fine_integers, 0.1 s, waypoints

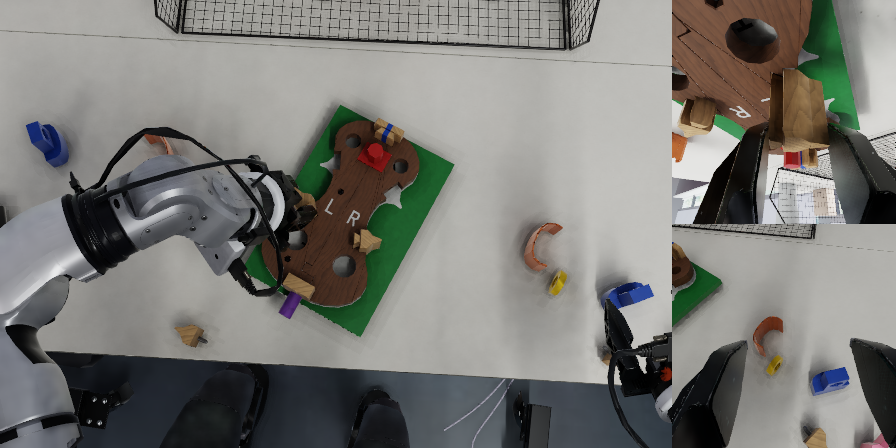R 279 -294 169, 81 30 -50, 35 -94 0, 59. L 330 46 87, 36 -34 -87, 67 74 -1, 30. Camera 144 -33 823, 22 5 -97, 21 -98 0
27934,-29415,16947,-25415,-4523,-14586,5925,32987,4643,8704,9496,24732,-2637,2988

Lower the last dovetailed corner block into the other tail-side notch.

27897,-29454,16963,-25391,-4635,-14529,6032,32902,4689,8116,9631,24697,-2562,1844
